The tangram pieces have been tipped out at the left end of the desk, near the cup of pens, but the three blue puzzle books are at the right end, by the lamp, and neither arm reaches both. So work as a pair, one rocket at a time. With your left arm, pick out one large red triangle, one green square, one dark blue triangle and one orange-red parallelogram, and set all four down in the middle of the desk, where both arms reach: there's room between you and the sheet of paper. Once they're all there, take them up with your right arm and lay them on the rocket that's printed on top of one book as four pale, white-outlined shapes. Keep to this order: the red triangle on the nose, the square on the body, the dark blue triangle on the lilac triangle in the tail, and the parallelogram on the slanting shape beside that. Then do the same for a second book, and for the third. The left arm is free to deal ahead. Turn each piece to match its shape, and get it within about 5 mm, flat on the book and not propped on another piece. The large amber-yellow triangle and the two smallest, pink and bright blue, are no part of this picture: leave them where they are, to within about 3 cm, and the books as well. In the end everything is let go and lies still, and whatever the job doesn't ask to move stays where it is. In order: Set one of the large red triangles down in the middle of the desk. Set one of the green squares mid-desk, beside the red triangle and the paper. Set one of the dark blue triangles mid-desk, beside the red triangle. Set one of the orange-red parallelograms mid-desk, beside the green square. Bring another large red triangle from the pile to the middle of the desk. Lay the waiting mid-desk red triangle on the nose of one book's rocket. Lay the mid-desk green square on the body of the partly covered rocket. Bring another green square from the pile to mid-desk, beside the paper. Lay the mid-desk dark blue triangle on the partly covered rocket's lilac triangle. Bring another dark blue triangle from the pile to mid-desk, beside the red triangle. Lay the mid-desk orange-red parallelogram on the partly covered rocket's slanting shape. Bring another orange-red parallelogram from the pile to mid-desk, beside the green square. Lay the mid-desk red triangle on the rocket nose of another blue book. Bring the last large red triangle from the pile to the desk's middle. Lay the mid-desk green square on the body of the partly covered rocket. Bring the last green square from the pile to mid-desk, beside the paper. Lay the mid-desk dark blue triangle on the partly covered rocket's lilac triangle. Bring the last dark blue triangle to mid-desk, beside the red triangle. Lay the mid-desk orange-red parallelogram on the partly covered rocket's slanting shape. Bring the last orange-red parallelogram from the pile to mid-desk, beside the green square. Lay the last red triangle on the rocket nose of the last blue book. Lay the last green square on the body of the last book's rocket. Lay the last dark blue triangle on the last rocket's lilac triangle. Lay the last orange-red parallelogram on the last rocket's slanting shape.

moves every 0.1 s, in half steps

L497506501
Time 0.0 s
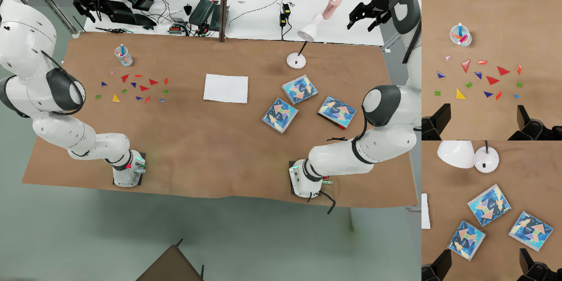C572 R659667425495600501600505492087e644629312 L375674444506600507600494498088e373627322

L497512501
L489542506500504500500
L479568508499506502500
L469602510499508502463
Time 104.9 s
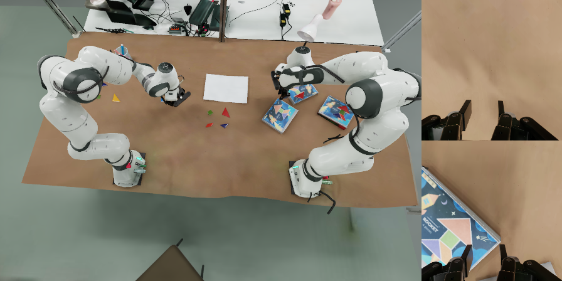C572 R608776407501599488491512599038e635635327 L441782398499600500431500428039e383634339

R388502479504530502500 L366498513500482500500
R388502479504530502500 L364500514500482500500
R389500482502530501500 L364500514501480498500
R389502484502528501500 L365500515501480498500
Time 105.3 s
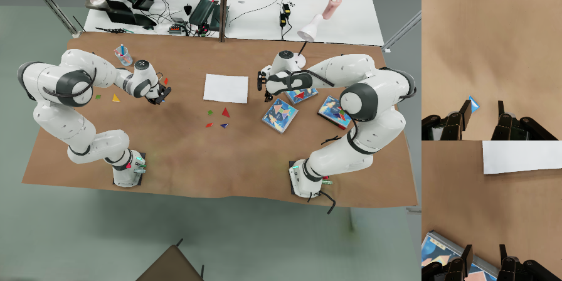C572 R585776403499600491513509599038e629635327 L412782401500600500442500418039e377630331

R389502482503528499500 L365500515500482500500
R388502481503530499500 L367500516500482500500
R389502482503530499500 L367500516500480500500
R390502485503530499500 L365500517500480500500
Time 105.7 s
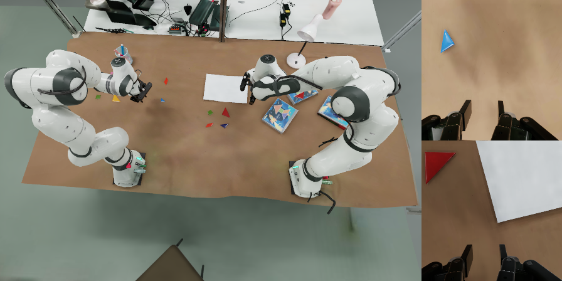C572 R561776398497600494535507593038e621638328 L384782406499600500455500411039e372630329

R390504485503530499500 L365502517500482500500
R389502484503528499500 L365502520500482500500
R390502485502528496500 L368502519498482499500
R392504486502530496500 L368502519498482499500
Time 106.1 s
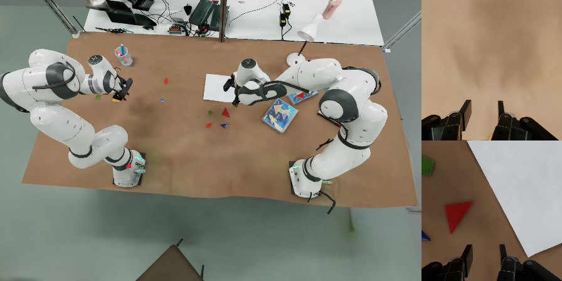C572 R538776394497600496555505583038e612642331 L355782410499600501469500405039e364631331

R390506485502530496500 L365502520498482499500
R392516486503528497500 L365506520500482500500
R392522486502528496500 L367510520500480500500
R390528485502530496500 L370512519498482499500
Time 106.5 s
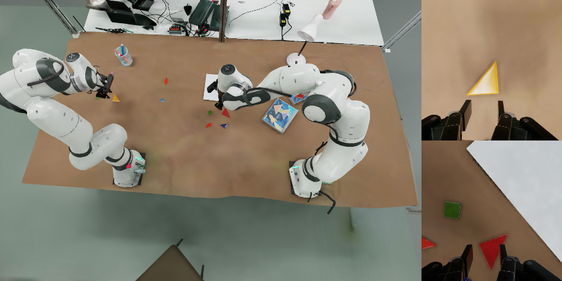C572 R515779390498600499572502570038e600651333 L326783414500600501483501401039e354635335

R394530486502528496500 L373516518498482499500
R414528491502522496500 L396516516498486499500
R435526492501518498500 L422516512499490502500
R466518502501512498500 L461512508
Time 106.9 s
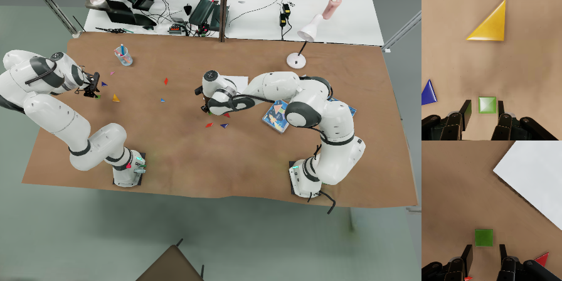C572 R498785387500600500582500558038e589661334 L306786417499600500493500400039e344640339

R484512501 L480508504500496500500
R495506502 L498504499
hold
hold
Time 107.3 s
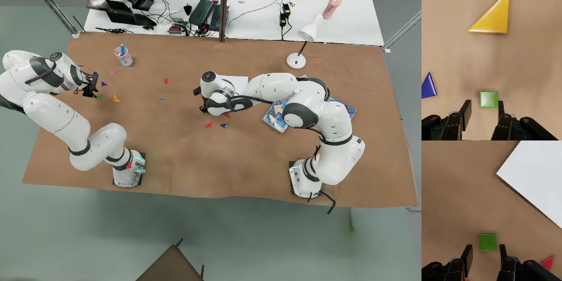C572 R497786387500600501582500557038e587663334 L304787417499600500494500400039e343641340

hold
hold
hold
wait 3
R500510500 L499510497
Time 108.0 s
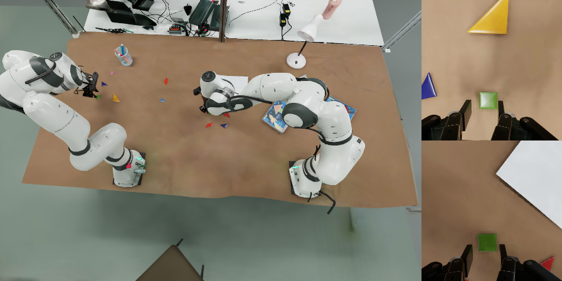C572 R497786387500600500582499557038e587663334 L305787417500600500494500400039e343641340

R500518500 L497518497
R499526502 L497528497
R499526506 L496530498
R500520504 L496522500
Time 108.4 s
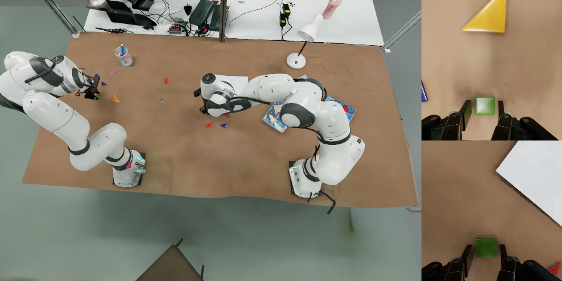C572 R497791387500600500582500557038e586665335 L305792416500600500494500400039e341643341

R499516502 L497516501
R498508499 L497510503
R499504502 L497508503
R499502502 L497506503
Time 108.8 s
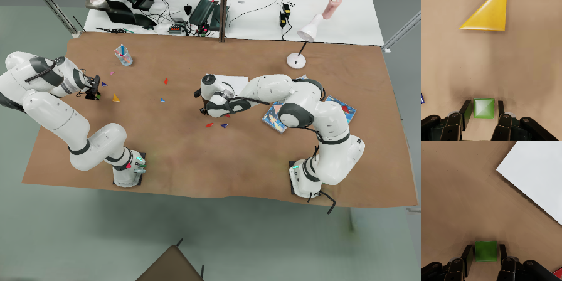C572 R497793388500600500582500557038e586667335 L304793416500600500494500400039e340644342

L497504501
R500502500500500500461 L497504501499502502461
R499502502500500500461 L497504501499502502461
R500500500500500500464 L497502501499500502464
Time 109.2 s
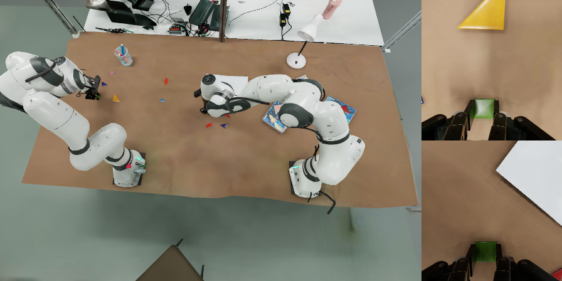C572 R497793388500600500582500557028e586667335 L304793416500600500494500400028e340644342

R500502500500500500472 L499502502500500500472
R500502500500500500472 L499502502500500500472
R500500500500500500472 L499502502500500500472
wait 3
R500490500 L500492500
R500478500 L500480500
R504456500 L505460498
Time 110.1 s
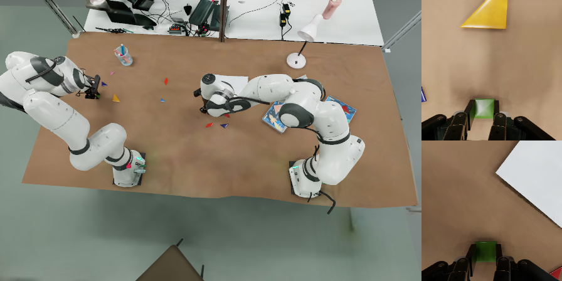C572 R497791388500600500582500557028e586665335 L304792417499600500494500400028e341643342

R509440500 L513446495
R534438502 L544450490
R553442509 L570462486501502498490
R583460516497502501490 L608480481500504500490
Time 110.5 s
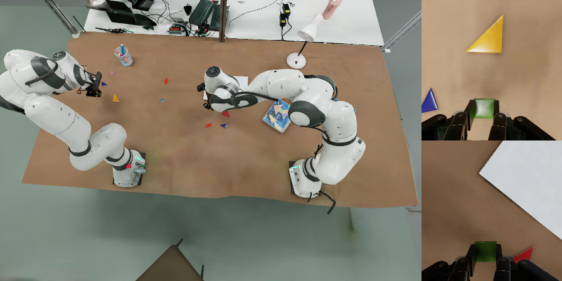C572 R505779390501600500583499556028e593656333 L314783415500600500492500400028e349637337

R595474518 L626490479
R608492519 L641496477500504500490
R607496521501502503490 L639496476
R605496520 L635494474500502500490
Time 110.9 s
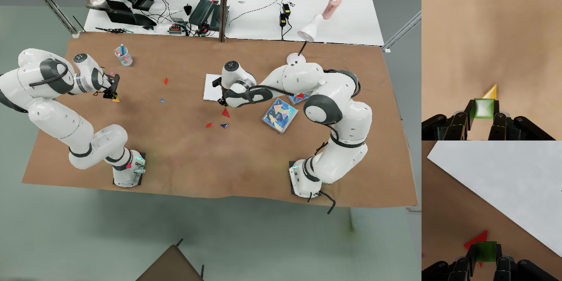C572 R527777395501600500584499555028e604647331 L343783411500600500489500401028e360632333

R605496520499502502490 L639496476500504500490
R607498521 L639496476
R606498523499502502490 L637496475502502501490
R605498522 L637496475
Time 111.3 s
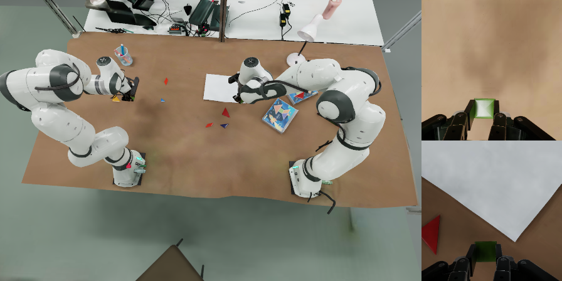C572 R550777401501600500585500553028e613641330 L373783406500600500486500401028e370630329

R605496522 L639496476500502500490
R606496523500502500490 L636496477500504500490
R607496521 L634496476
R603496521501502503490 L634498476499502502490
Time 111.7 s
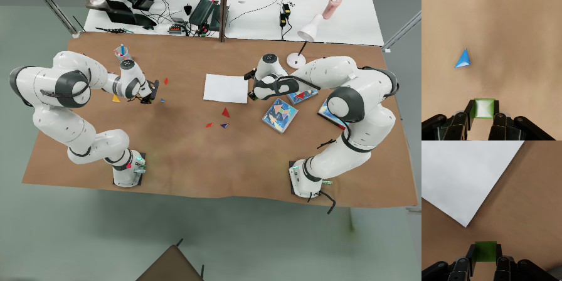C572 R573777406501600500586499552028e621637328 L402782401500600500484500401028e377630329

R605496522 L634498478499504502490
R606498523499502502490 L636500481
R605498522 L635500480500504500490
R602498523 L635498480
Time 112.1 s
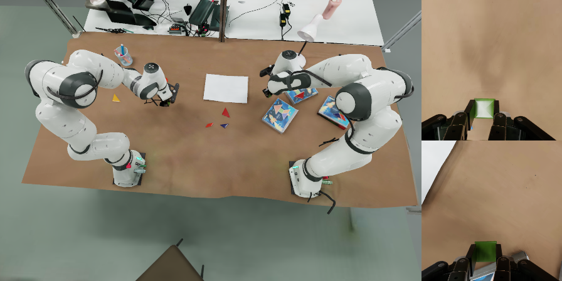C572 R595777411500600500586500551028e628636327 L432782397501600500480501402028e382632334

R604496524502502501490 L633498480499502502490
R605498524 L635500480498504504490
R604498524 L636500481
R604502524499502502490 L635504485499502502490
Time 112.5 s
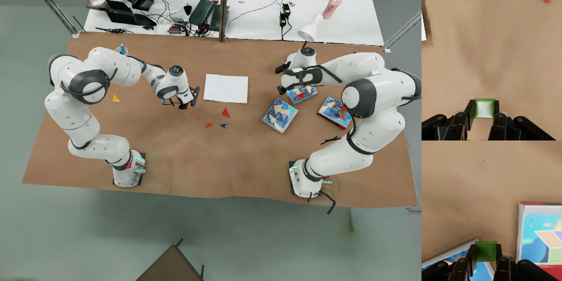C572 R618777417500600500587500549028e634635328 L461782392500600500478500402028e390637342

R604506524 L633508484502504501490
R601514524 L631516483
R597518525500502500490 L628518484501502503490
R578516523 L603518490
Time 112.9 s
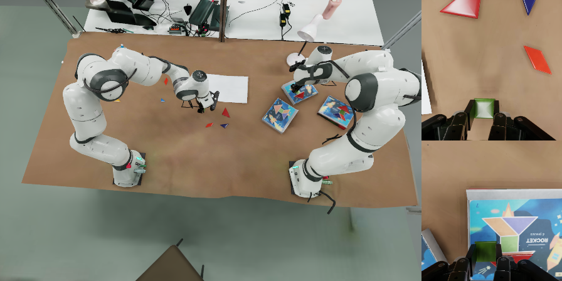C572 R640780421500600500588500547028e639637331 L489786387500600500475500403028e402646350

R560516519 L581516496501502503490
R530510512 L542512500
R515508505 L520508500
hold
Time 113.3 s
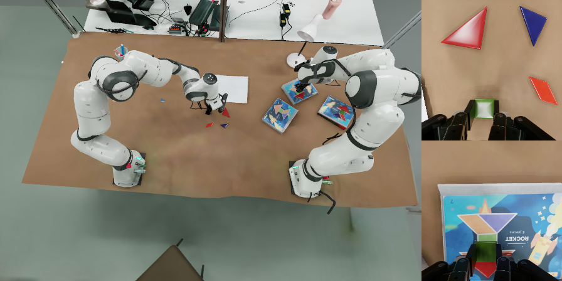C572 R647782423500600500588500548028e641639334 L498789386500600500475500403028e408652353

L501496503
L501496503
L499496502
hold
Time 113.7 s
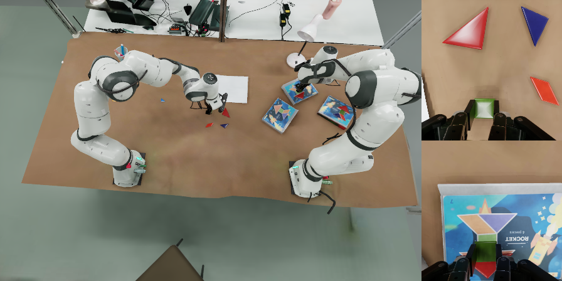C572 R647782423500600500588500548028e641639334 L498789387500600500475500403028e408652353

hold
hold
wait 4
R499506502 L498506499
R499512502 L500512500
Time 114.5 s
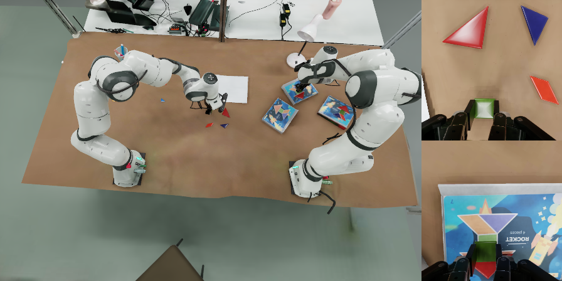C572 R647783423500600500588500548028e641639335 L497789387499600500475500403028e408652353

R501518503 L500516500
R502520505 L504518502
R500516504 L504514502
R500512504 L504512502
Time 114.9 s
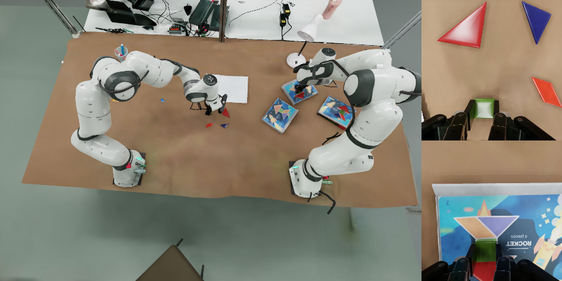C572 R647786424500600500588500548028e642641337 L497792387499600500475500403028e409653354

R499508502 L502508501
R501504503 L502506501
L503504503500500500514
R499502502 L504502502500500500511
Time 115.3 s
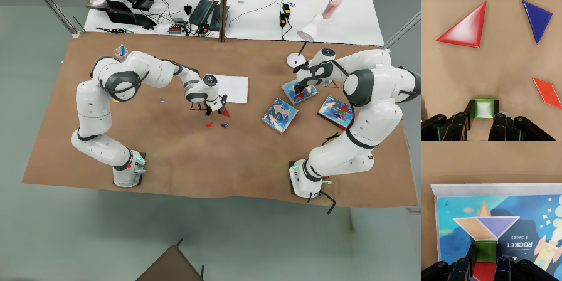C572 R647786424500600500588500548028e642641337 L498792387499600500475500403031e410654354

L502502501500500500511
L500502500
hold
hold
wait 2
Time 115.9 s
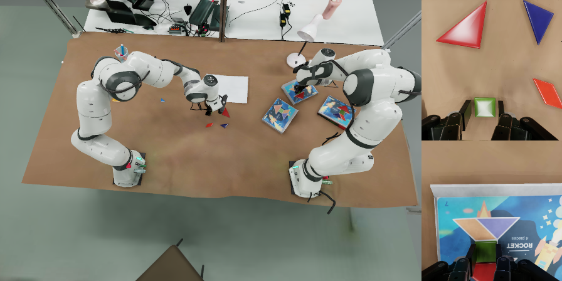C572 R647787424500600500588500548028e642641337 L498793387499600500474500403039e410654354

R500500500500500500514 L500490500
R500500500500500500511 L500478500
R500500500500500500511 L495460502
R500500500500500500505 L487452500498496499500
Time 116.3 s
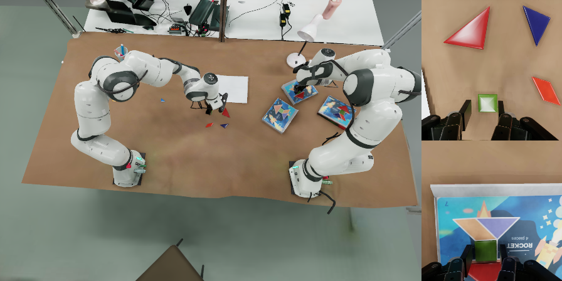C572 R647787424500600500588500548039e642641337 L498787387499600501475501403039e408651352

R500490500 L456458509498484499500
R500480500 L431468512498474499500
R497462497 L395484522498460499500
R493452492 L379494528498450499500
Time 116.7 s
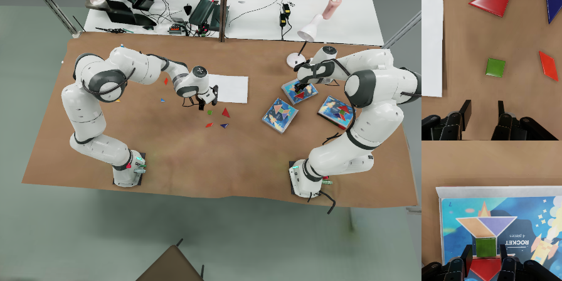C572 R646782424500600500588500548039e641639335 L481782392499600500500500400039e400643347

R469458481498492499500 L364502532500446500500
R450470470500486500500 L366500533501446498500
R421486457500478500500 L365498530501446498500
R411494450500474500500 L364498532501444498500
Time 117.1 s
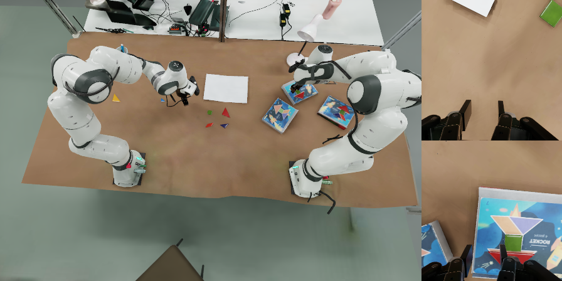C572 R636777419500600500583500556039e639635328 L456782399499600500536500407039e391637342

R399500447500472500500 L365498535500444500500
R398500449500472500500 L368498534500446500500
R399498447501472498500 L368498534500446500500
R397496446503472499500 L366500533501444498500
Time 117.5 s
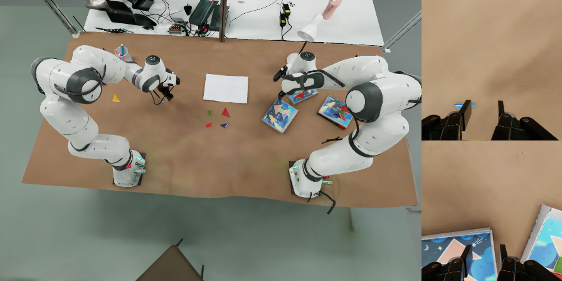C572 R611777407500600499567501575039e633633322 L424782408499600499575500434039e383633337

R397498446502472501500 L366500533501444498500
R399500447500472500500 L367500536501446498500
R400498450500472500500 L367498536500446500500
R398498449501472498500 L367500536500444500500
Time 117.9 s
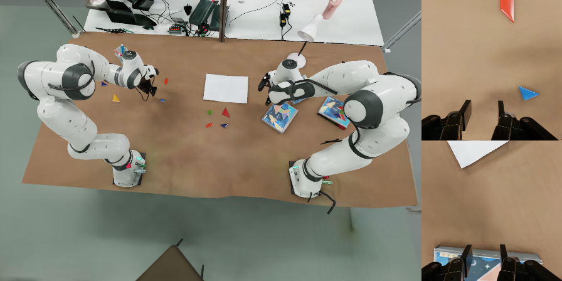C572 R588777396499600500549501587039e628632319 L395782416500600500596500471039e376633337

R399498447501472498500 L369498536500444500500
R398500449501472498500 L371500537498446499500
R397500451500472500500 L371502537498446499500
R399502451500472500500 L368502538498446499500
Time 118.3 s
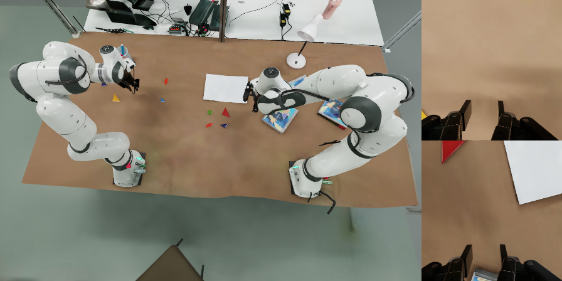C572 R566777385499600500529500596039e623632318 L366782424500600500599500512039e369634340

R399502451500472500500 L368502538500446500500
R397504451501472498500 L368500538500444500500
R396512452501472498500 L370504539499444497500
R396520452501472498500 L372506540499446497500
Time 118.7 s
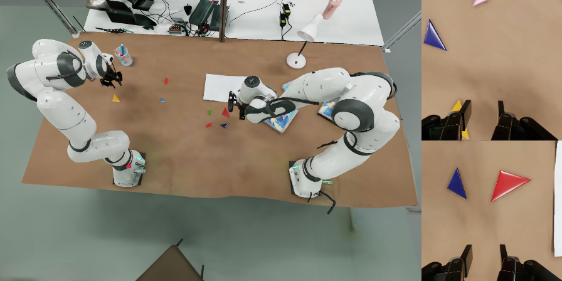C572 R543778373500600500507500600039e616635320 L337782432500600500585500552039e362639346

R400528454500472500500 L372512540498446499500
R401528457500474500500 L376514540498448499500
R419526465501478498500 L401516534499458497500
R437524473501482498500 L422514526501468498500
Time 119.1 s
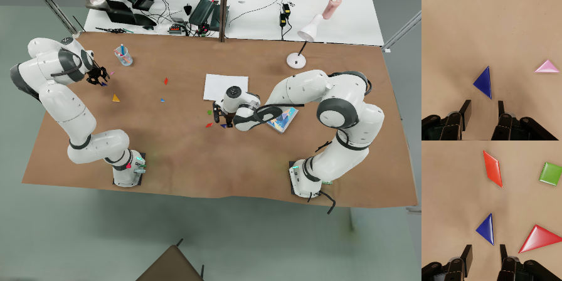C572 R524784364500600500489500599039e607642326 L312785439500600500562500579039e354646354

R467518489501490498500 L461510513500480500500
R486514498 L483506508500490500500
R498504504 L498502504
hold
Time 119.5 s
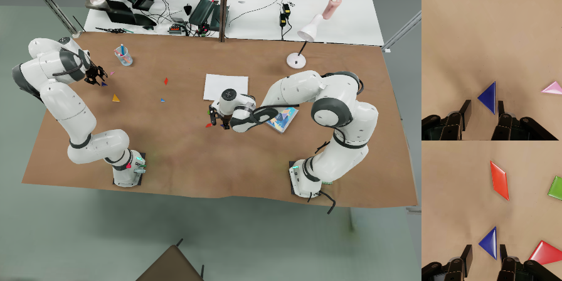C572 R521786363500600499486501599039e604644328 L308787441500600500556500583039e353649356

hold
hold
hold
hold
hold
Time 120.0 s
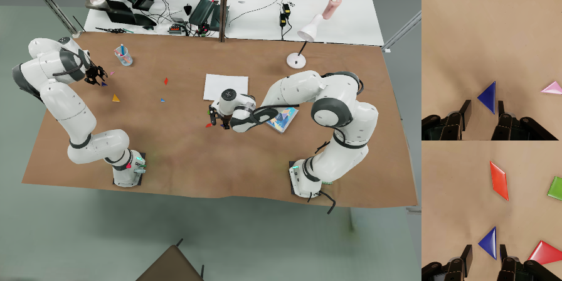C572 R521786363500600500486500599039e604645328 L309787441500600500556500583039e353649357

R500508500 L500510500
R500518500 L497518501
R498528499 L496526505
R497528501 L495526506
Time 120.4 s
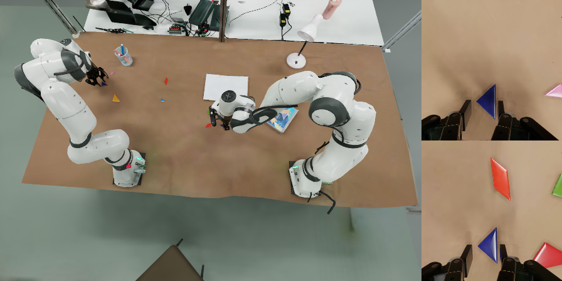C572 R521790363501600500486500599039e602646329 L308790441500600499556500583039e352651358

R497522501 L498520504
R497516501 L499516502
R497512501 L499510502
R497508501 L499506502
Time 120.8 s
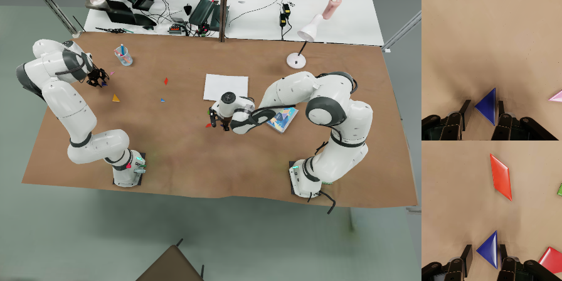C572 R521793363501600500486500599039e601647330 L308793441500600499556500583039e352653360

R497504501
L500502500
R497502501499498502461 L500502500501500498461
R499502502499498502461 L500502500500500500461
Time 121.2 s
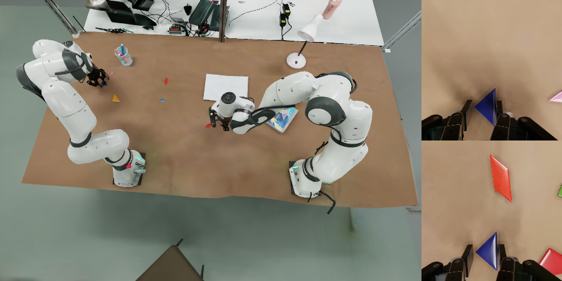C572 R521793363500600500486500599032e601648330 L308793441501600500556500583032e351653360

R500502500500500500463 L500502500500500500464
R501500498500500500472 L500502500500500500472
R501500498500500500472 L500502500500500500472
R501500498500500500472 L500502500500500500472
hold
R500490500 L500492500
R500478500 L500480500
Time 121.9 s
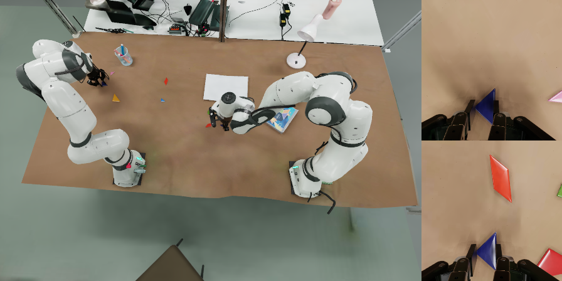C572 R521792363500600500486500599027e602647330 L308793441501600500556500583028e351652359

R504456502 L505460498
R510442502 L511446494
R529438513498498499490 L540450481499504502490
R545442523498496499490 L564462472499508502490
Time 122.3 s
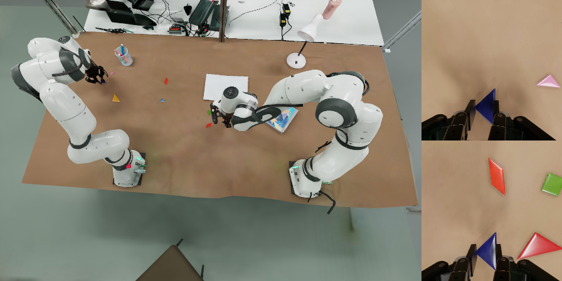C572 R524781365500600500485500599027e607641325 L313784440501600500558500581028e355647354

R568460538499494502490 L602480459500510500490
R580476541499494502490 L618490453500512500490
R589492545499494502490 L630498448500514500490
R587496549500492500490 L632496448501514503490
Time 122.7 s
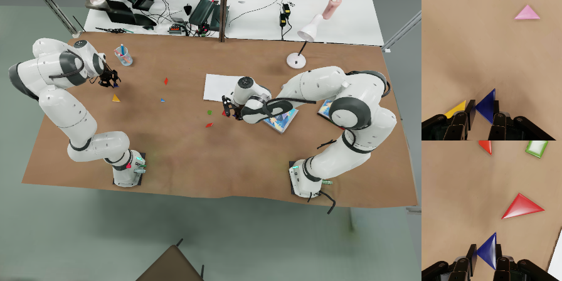C572 R541777375500600500480500598027e616636322 L338783431501600499566500575028e363639346

R587496549500492500490 L630494448502512501490
R588498547499494502490 L631496446502512501490
R589496550499494502490 L630496448500514500490
R589498550499492502490 L631496450499514502490
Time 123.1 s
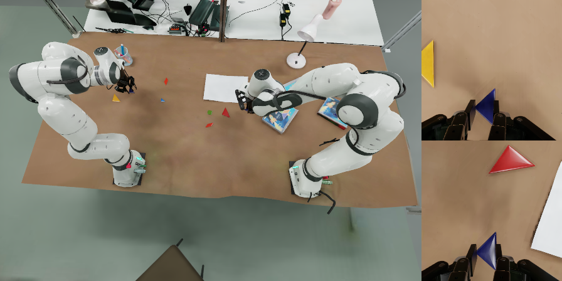C572 R561777385500600499475501597027e623634322 L367783420501600499574500568028e371633338

R587496549502492501490 L633494451500512500490
R587498549502494501490 L631496450502512501490
R589498550500494500490 L630498448502512501490
R588498552499494502490 L630498448502512501490
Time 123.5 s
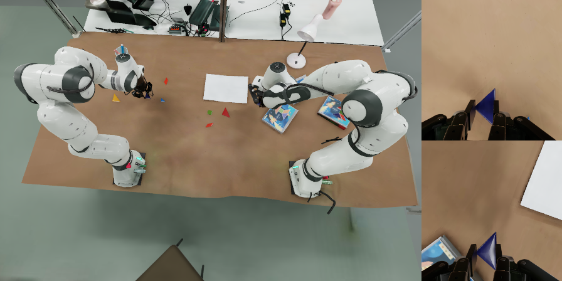C572 R580777396500600500471500596027e628633322 L395783409501600499580500560028e378631332

R588498552499492502490 L629496449500514500490
R587498551500492500490 L628496451500514500490
R587498551500494500490 L630496452500512500490
R586498553500494500490 L630496452499512502490
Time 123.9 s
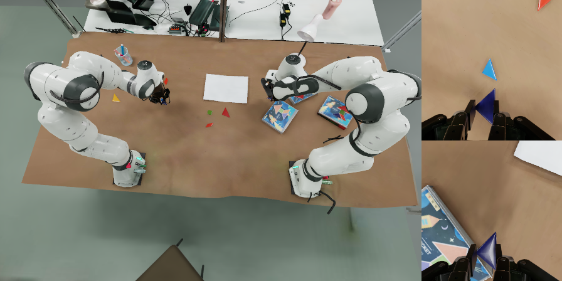C572 R599777406500600500466500594027e633633324 L423782399501600500586499551028e385630330

R588500554499492502490 L629498454499512502490
R588498554499492502490 L629500454499512502490
R588500552499494502490 L629500454500514500490
R588498552500494500490 L629498454500514500490
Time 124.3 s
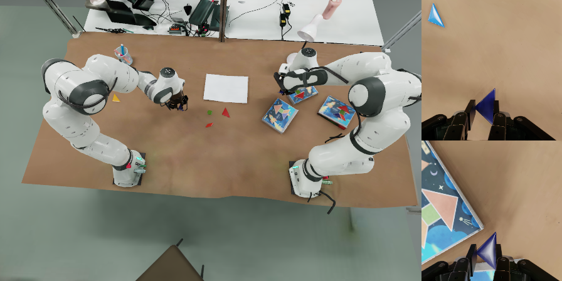C572 R618777417500600500461500592027e639635328 L452782388501600499591499541028e393633331

R586504553500492500490 L631498455499512502490
R588508554500492500490 L631500455501512503490
R588514554500494500490 L631500455501514503490
R586516553500494500490 L628500456499514502490
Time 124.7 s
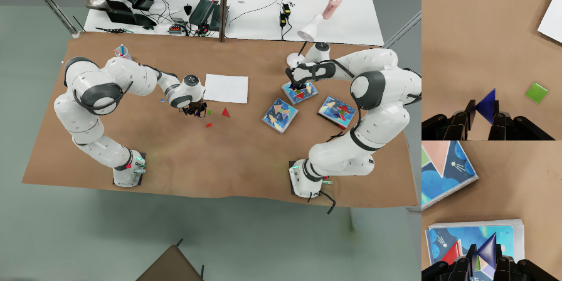C572 R637779427500600500457500590027e645639334 L480782377501600499595499531028e403638335

R567516542500494500490 L629504458499512502490
R553516533500494500490 L631508459502512501490
R528512520 L628516456501512503490
R514506513 L625516458501512503490
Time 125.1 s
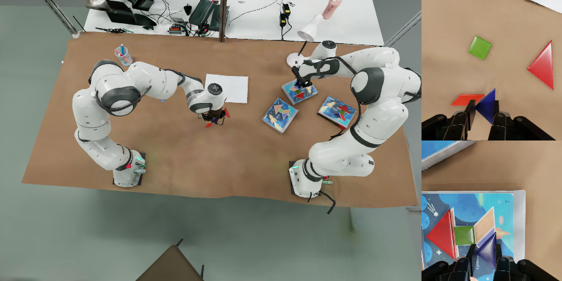C572 R646782433500600500454500589027e649643339 L507785367501600499598499522028e416646338

R502502505 L601516472501510503490
L580516480502508501490
L542512491
L521508498
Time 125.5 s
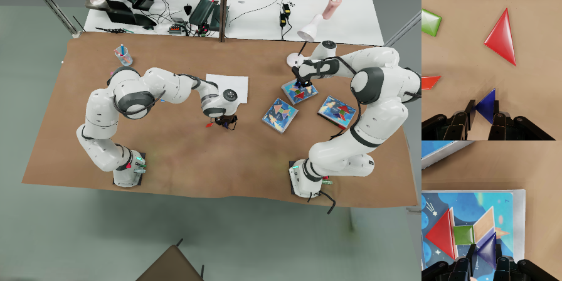C572 R646782433500600500454500589027e649643339 L522788362501600499598499517028e426655340

L500502504
L498498504
hold
hold
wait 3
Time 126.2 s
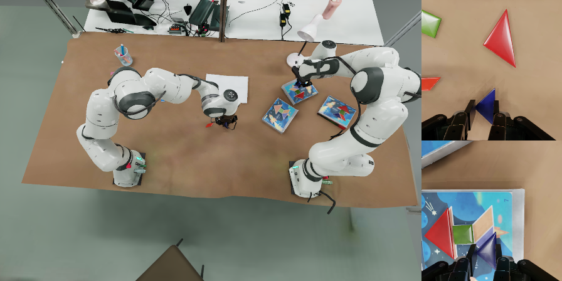C572 R646782433500600500454500589027e649643339 L522789363500600499598500517027e426655340

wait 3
R501506498 L500504500
R501510498 L500510500
R501514498 L500518500
R500514500 L503520499
